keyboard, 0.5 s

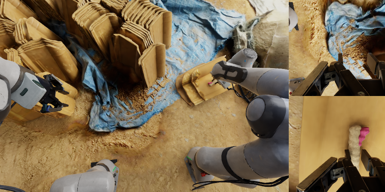R 507 941 412, -3 100 0, -59 -2 81, 27. L -314 542 159, 17 99 3, -13 0 99, 49. Camera 1015, 0 95 30, 100 0 0

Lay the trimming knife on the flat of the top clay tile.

R> r1 z17
